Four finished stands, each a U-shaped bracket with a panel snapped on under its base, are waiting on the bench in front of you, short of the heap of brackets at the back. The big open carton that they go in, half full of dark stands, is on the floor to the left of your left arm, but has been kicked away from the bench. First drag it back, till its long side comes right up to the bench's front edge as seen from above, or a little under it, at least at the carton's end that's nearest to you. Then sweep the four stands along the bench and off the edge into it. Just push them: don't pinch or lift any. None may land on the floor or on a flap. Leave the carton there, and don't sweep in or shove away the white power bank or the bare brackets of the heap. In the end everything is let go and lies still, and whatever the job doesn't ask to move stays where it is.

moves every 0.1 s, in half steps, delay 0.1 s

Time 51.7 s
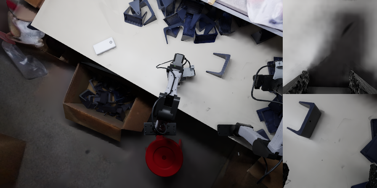C582 R620723290497588547600503501094 L530795307529595506515502401049

L398506522493488509500
L398508520493488509500
L399508516491488509500
L399508514491488507500
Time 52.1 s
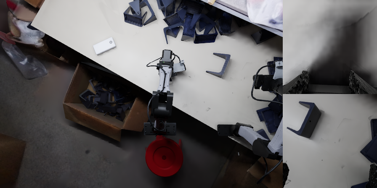C582 R620723290497588547600503501094 L516794314528596510524503403049

L401508511491488507500
L400508509491486507500
R495512507500492500500 L402508507489488505500
R492522515498482498500 L402508505489488505500
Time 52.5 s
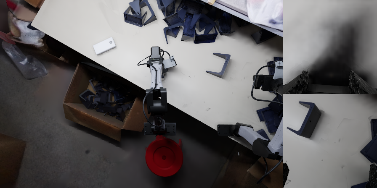C582 R620723290497588547600503501094 L502794321526596512532503405049

R485540526498468496500 L402508503489488505500
R478550537498456496500 L401508499488486503500
R471560546496448496500 L401510497488486503500
R468560552498444498500 L403510495488486503500
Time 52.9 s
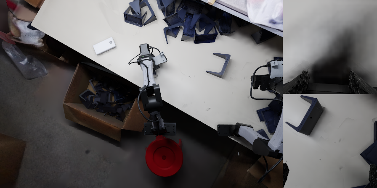C582 R619728292494590543599501512094 L488794326524596515540504409049

R466560552500442498494 L404510491488486503500
R466560550500442498494 L404510489486488502500
R465560548500440498495 L404510487486488502500
R465560546500440498500 L403510483486486502500
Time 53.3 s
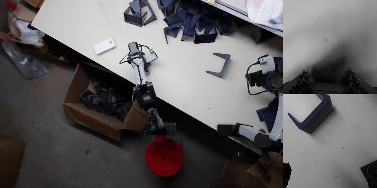C582 R616737298486592537593500536088 L473794331523596518548505413049

R465562544500440500500 L405510477486486500500
R463562543498440500500 L406510473486486500500
R463564543498440500500 L406512469486486500500
R462564541498440500500 L407514464486486498500
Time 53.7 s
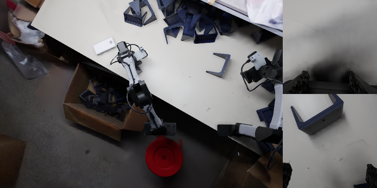C582 R613747304479593530581499559087 L458794333521596520556505417049

R464558540498442500495 L409514458486486498500
R464554540500442500495 L410514454486486498500
R465548542500444502500 L413512446486486498500
R464544540500444502500 L415512439485486496500
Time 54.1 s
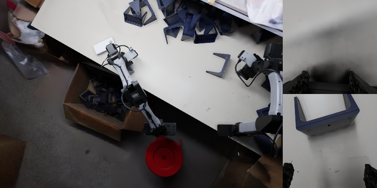C582 R609758310475595519563501578082 L443794332519596522563505422049

R470536534500452504500 L418514431485488496500
R473530525500460504500 L421516425485490496500
R477516513501472506500 L426516418485496496500
R481506506501482506500 L430516415485500496500
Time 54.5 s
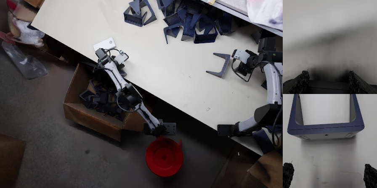C582 R607764315473595514545500589082 L429794327517596523569505428049

R482500502499488506500 L432510415487502495500
R482500502499492508500 L436506413487504495500
R484502500499492508500 L460476430492504499500
R484504500497494508500 L486448449496504502500
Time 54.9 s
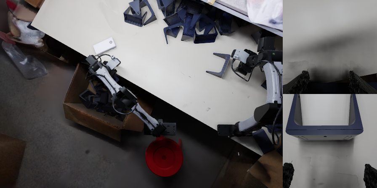C582 R606764316472595514542499591082 L416793318516596523570506429049

R486504500497494506500 L506440465498506504500
R490502499496496504500 L538432478498510502500
R493500495 L564426483496514500500
R497500492 L589432486496518498500
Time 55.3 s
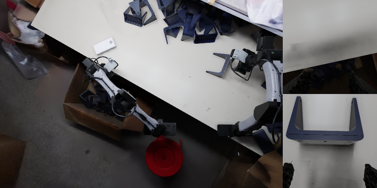C582 R605764317469594513539500592082 L415789315515596523569507428049

R499500492 L603442488496520496500
R501500492 L605450486498522498506
R501500494 L589452488502518502506
R502500496 L559456491507514505500
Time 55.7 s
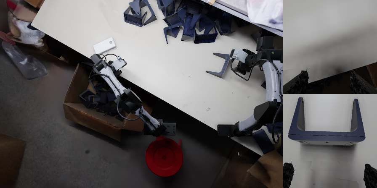C582 R604764316469594512539501592082 L431784316519596519562503421052

L544458495511510507500
L538464498511510507500
L540466495509510505500
L538466498509510505500
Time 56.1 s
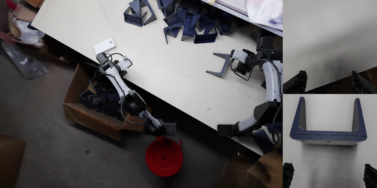C582 R604764316469594512539502592082 L438781316519596520557506418054

L532468498508508503500
L525468493506506503500
L521470494506504503500
L525472491506504503500
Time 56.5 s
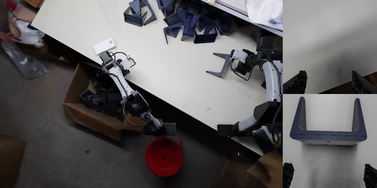C582 R604764316469594512539502592082 L442780317519596521554508416054

L527472491506506501500
L525470493506506501500
L517472492506504501500
L513474490
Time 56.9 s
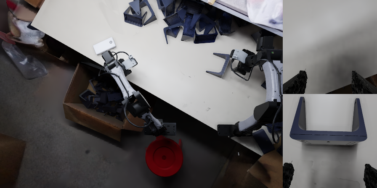C582 R604764316469594512539502592082 L445779317518596522552509415054

L511476489
L511474489
L511476489
L511474489
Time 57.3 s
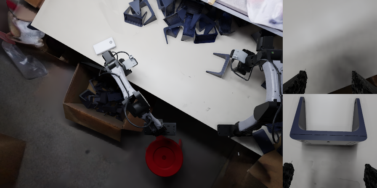C582 R604764316469594512539502592082 L445779317518596522552509415054

L507476493
L504486496
L504498496
L504506496
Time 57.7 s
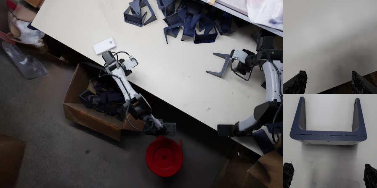C582 R604764316469594512539502592082 L446775317518595525552512415054

L502506496
L500504498
L500504498
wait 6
R500526500
R502552500
R504580498
R504592500
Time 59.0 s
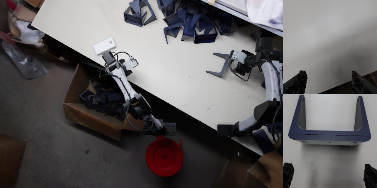C582 R604768315469594510539503592082 L447775316518595524551512415054

R499592510508500499500
R496592517510500499500
R475570529510500499500
R456550539508500499500
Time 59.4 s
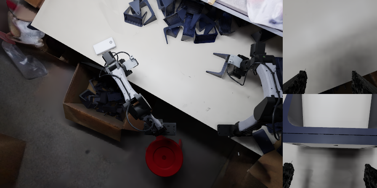C582 R604781313469595510539504592082 L447775316518595524551512415054

R435536548506488499500
R428528553504476500500
R426520557502466500500
R423514551502458500500
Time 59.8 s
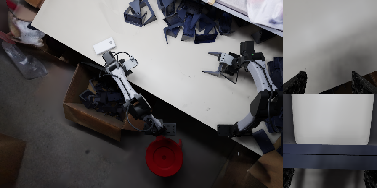C582 R594786320468594509531501595082 L447775316518595524551512415054

R421512531498452500500
R417512516494450499500
R413514500492458499500
R412516488490468499500
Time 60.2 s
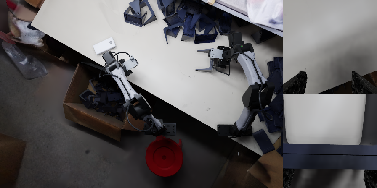C582 R581786329467594506509497600082 L447775316518595524551511415054

R413516478490480499500
R413516480490490499500
R413516482490496501500 L523500503498504500505
R414516486490502499500 L547500507498506500505
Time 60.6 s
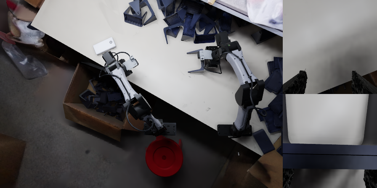C582 R567786328467594501496497600082 L447775316518595524551511415055

R420518487492506499500 L573498508498510500505
R424518489492506499500 L589496506496512500500
R451514492492508499500 L589484506498510502500
R476510499494508497500 L584470511505508506500
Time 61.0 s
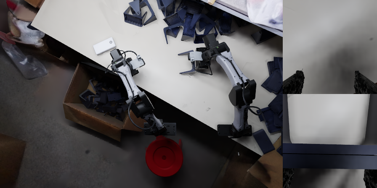C582 R553786327466594500494498600082 L459779318523596517544506411060

R510484497492508497500 L579464507505506506500
R532460496492506497500 L575466507505506506500
R532466496494506497500 L549472506505502507500
R547458491494508497500 L541476503505500506505
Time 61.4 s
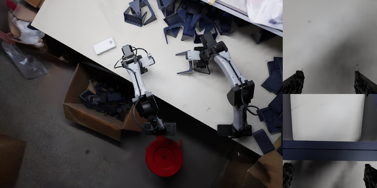C582 R551782327465594500495498600082 L473777320525596515537505407060

R554448484493510495500 L538478502505500506505
R561424485498512496500 L545476503505502507500
R568408482504520498500 L561474505505506507500
R576400475508526497500 L575472507505508507500
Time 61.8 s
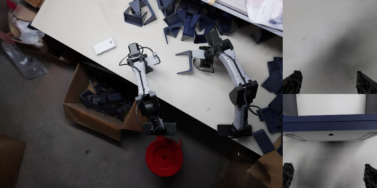C582 R558779326467594497500504600082 L481777320526596512534503406065

R558424475506522497500 L549474504505504507500
R561446469503528494500 L547472503505502507500
R567466466499536492500 L551470504505502507500
R582470460499544492500 L565468507505504507506
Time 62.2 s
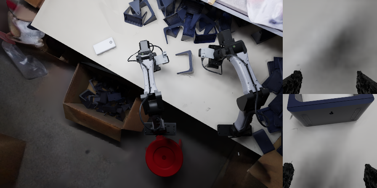C582 R567767323467595503511501599082 L493777321527596510528502404065

R588454474507548493500 L580468511505508507506
R588444478513548492500 L582466513505508507505
R584444480513548492500 L574470516503506508500
R582452476511548493505 L570480512501504508500
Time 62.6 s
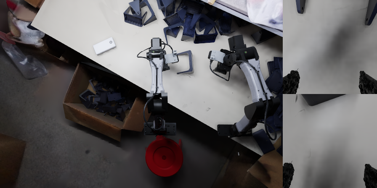C582 R579762315472596507531502595082 L508774323528596508520503402071

R584458476509550493505 L570490510497504508500
R586460474509550491505 L573500508495506509500
R586458474509550491500 L573502508495506507500
R585458472509550491500 L573500508495506507506
